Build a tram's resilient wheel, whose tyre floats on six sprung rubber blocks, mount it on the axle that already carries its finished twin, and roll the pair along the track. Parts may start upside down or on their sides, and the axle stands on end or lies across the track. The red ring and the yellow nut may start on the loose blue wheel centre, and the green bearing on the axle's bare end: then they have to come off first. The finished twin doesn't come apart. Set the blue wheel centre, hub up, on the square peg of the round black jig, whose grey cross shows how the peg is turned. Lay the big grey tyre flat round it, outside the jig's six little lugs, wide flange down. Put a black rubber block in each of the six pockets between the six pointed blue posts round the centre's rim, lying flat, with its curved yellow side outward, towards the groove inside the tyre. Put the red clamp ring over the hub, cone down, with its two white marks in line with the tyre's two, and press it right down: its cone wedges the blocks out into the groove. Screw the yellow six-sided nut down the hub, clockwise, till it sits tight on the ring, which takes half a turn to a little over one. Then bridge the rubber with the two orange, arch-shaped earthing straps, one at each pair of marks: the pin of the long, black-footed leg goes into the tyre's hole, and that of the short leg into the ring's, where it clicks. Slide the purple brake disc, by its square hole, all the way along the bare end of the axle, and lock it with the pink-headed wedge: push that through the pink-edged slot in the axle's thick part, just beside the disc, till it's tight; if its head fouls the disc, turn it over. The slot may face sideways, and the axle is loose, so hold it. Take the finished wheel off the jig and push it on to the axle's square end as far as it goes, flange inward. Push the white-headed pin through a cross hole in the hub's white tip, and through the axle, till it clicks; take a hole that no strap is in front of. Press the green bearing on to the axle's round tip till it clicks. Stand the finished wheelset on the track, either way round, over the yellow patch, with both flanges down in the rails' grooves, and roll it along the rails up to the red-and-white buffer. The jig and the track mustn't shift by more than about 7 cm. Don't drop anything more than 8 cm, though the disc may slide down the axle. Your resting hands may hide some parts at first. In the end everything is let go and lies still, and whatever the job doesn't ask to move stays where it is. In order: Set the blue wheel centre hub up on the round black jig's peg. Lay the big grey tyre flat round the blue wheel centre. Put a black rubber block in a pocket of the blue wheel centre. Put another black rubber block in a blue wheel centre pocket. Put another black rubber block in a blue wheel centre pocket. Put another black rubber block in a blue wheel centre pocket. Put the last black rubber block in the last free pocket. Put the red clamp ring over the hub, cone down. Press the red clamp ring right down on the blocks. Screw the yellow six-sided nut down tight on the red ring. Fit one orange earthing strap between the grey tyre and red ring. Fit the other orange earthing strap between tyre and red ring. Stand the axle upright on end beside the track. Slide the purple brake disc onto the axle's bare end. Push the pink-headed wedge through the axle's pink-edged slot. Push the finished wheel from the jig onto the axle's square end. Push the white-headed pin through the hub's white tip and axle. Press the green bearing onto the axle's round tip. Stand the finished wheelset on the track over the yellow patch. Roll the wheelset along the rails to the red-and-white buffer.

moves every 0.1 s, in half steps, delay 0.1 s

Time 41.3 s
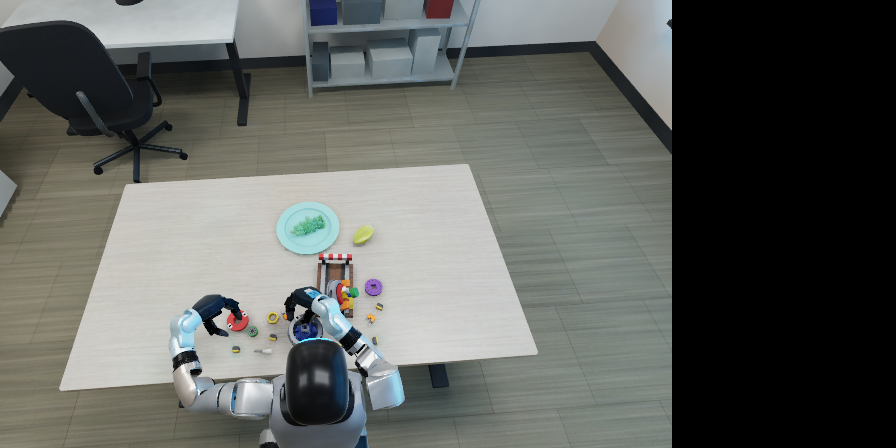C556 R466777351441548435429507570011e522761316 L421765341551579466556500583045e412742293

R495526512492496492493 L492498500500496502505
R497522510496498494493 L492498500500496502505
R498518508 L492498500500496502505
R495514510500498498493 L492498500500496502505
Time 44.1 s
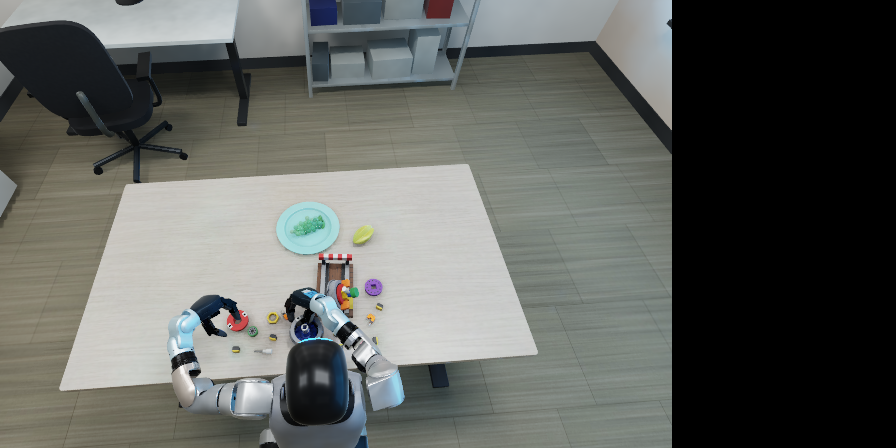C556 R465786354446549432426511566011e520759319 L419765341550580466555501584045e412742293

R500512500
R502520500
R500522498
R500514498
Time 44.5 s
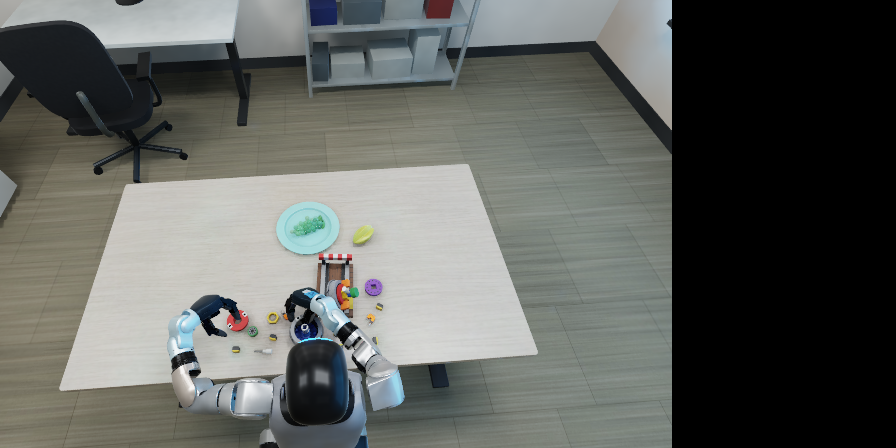C556 R465788355445550433426509567011e520759318 L419765341551580466555501584045e412742293

R498514496
R498514498
R498514498
R496508498
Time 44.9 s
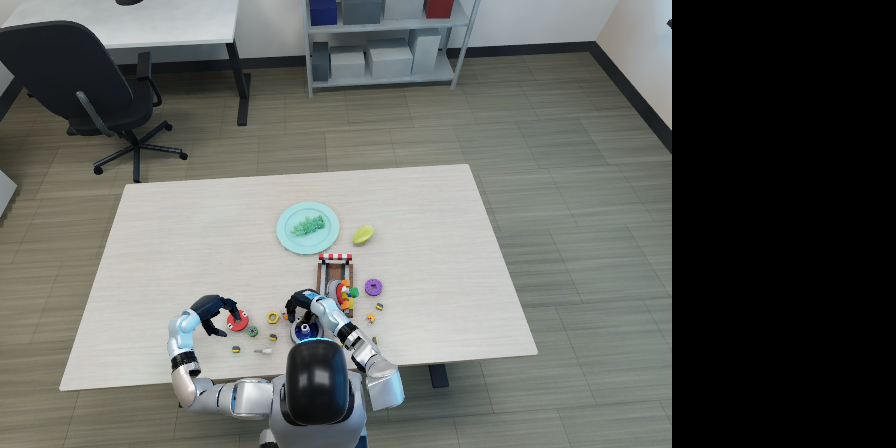C556 R466790355445550433426510567011e519759318 L419765341551580466555501584045e412742293

R496504498
R494502500
R494502500
R496502500
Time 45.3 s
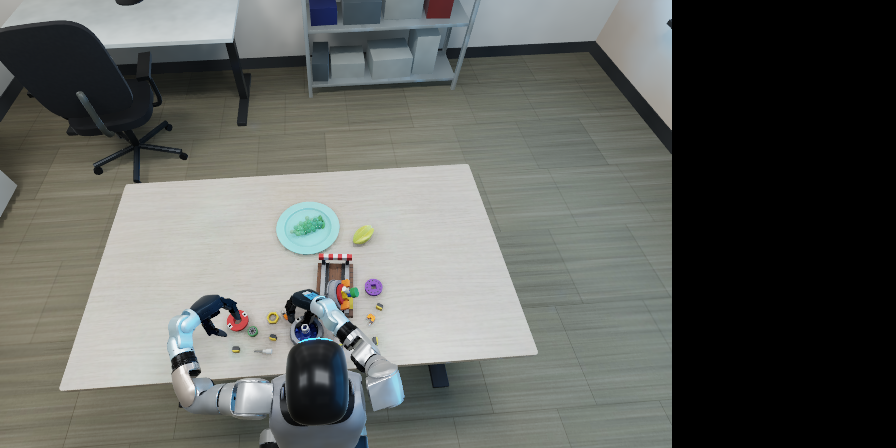C556 R465791355445549432426510567011e519759319 L419765341551580466555501584045e412742293

hold
hold
hold
hold
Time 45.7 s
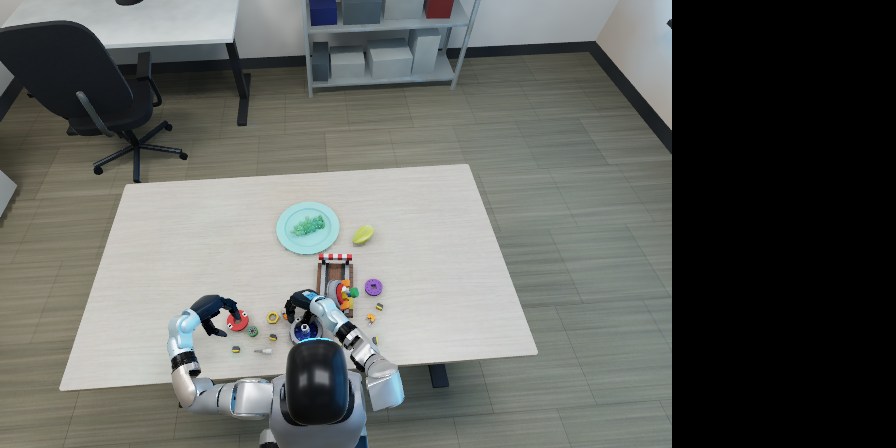C556 R465791355445549432426510567011e519758319 L419765341551580466555501584045e412742293

hold
R498500500500500500518
R498500500500500500518
R500500500500500500514
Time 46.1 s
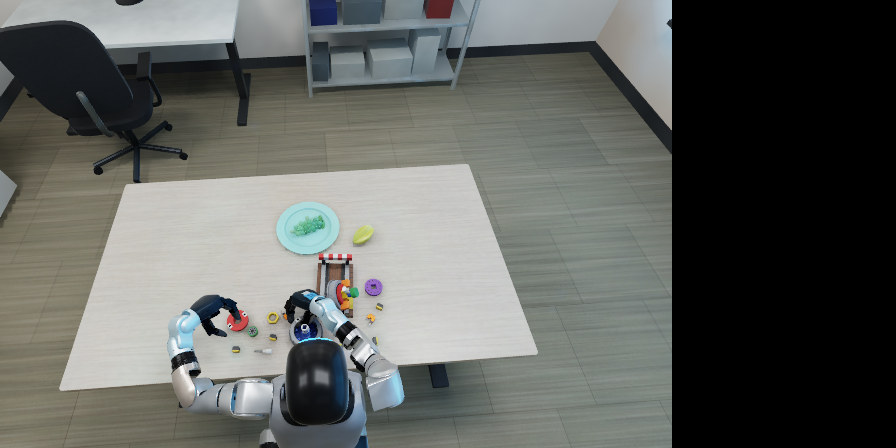C556 R465791355445549432426510567013e519758319 L419765341551580467555501584045e412742293

R502500498498500500509
R502500498498500500507
R502500498498500500506
R502502498500500498506
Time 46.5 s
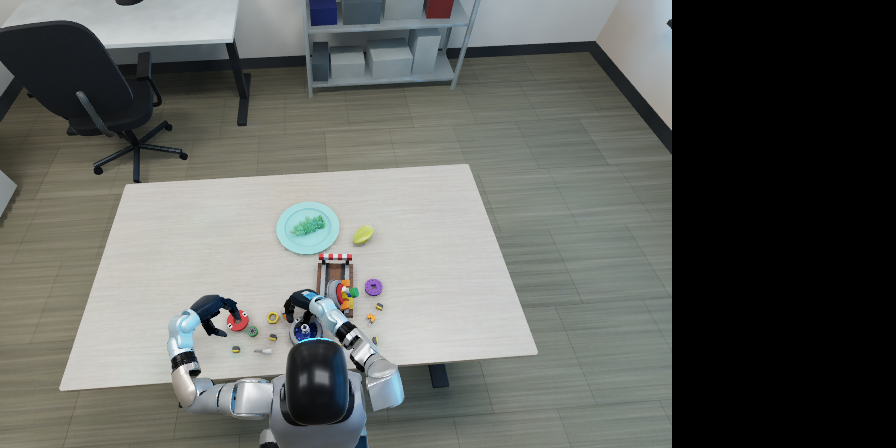C556 R464791355445549433426509567018e518758319 L419765341551580467555501584045e412742293

R502502498500500498505
R502482500500500498505
R504464500498500498505
R504450500500500500505
R506448502500502500505
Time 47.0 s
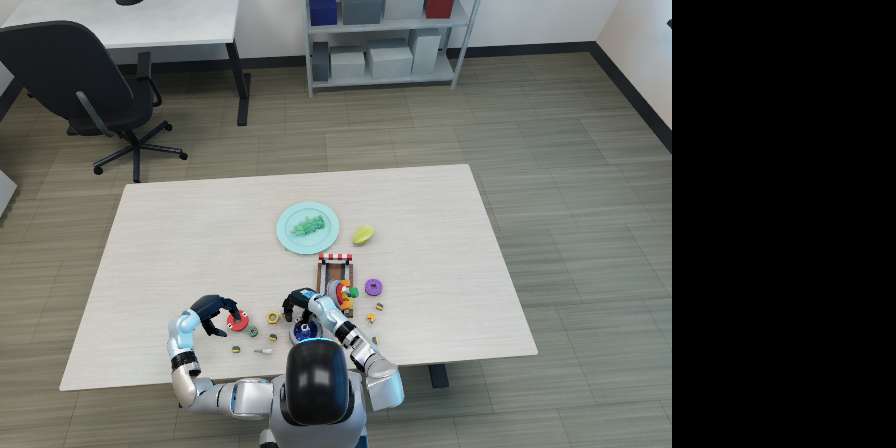C556 R464786354446549432425509566019e519758319 L419765341551580467555501584045e412742293

R511440491506494496519
R517436479510484495518
R536438468518474493515
R548444456520466491511
